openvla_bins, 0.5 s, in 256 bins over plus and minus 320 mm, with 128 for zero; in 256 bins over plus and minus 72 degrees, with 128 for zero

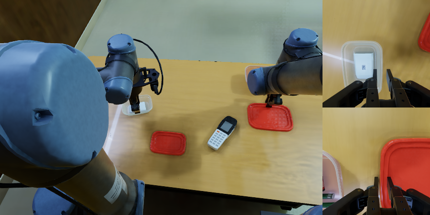R 427 -19 900, 7 59 81, -15 81 -57, 18. L -95 4 878, 6 58 81, 18 79 -58, 20. Camera 760, -7 -59 -81

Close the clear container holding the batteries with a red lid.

128 127 126 128 127 127 0 128 128 128 128 128 128 56
